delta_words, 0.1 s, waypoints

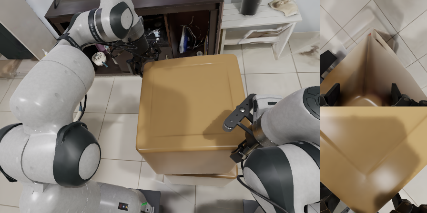R 158 637 197, -14 98 15, 74 0 68, 88. L -152 634 539, 15 98 -15, 73 -1 68, 89. Camera 1030, -15 86 49, 99 17 0

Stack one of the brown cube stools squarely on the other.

R left 15 up 27 away 7 tipaway 8 cw 1 tipleft 5 close 23 L right 56 up 6 near 33 tipnear 3 cw 4 tipright 2 close 24
